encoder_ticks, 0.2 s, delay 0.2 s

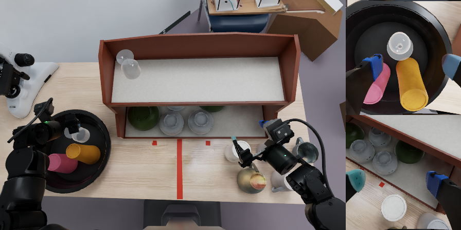R joints -37 65 16 119 53 13 -13, 273 -189 247, 70 39 -60, 48 -88 0, 87. L joints -34 -62 31 62 -70 -5 58, 312 411 166, 27 6 -96, 24 -97 1, 79. Camera 150 -3 850, 28 5 -96, 0 -100 -6
1624,2787,2233,3402,2656,2195,1902,87,1660,1339,2398,2751,1246,1990,2706,79

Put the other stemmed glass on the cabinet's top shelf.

1624,2787,2233,3402,2656,2195,1902,88,1665,1353,2402,2711,1256,1962,2687,80
